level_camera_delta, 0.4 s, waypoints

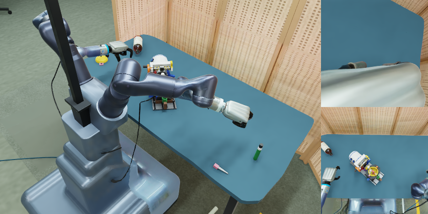R 364 817 785, 41 78 48, 89 -23 -38, 30, tips -11 91 120, -27 116 148, -30 77 98, -43 78 81, -58 81 72. L -185 847 1286, 44 90 -1, 65 -32 69, 55, tips -2 84 128, 14 127 150, 17 78 90, 32 83 76, 51 85 69. Camera 994, 1 69 72, 100 -1 0

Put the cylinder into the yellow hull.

R525526449525548491499r500500500 L404520534490494482505t500500499i500499500
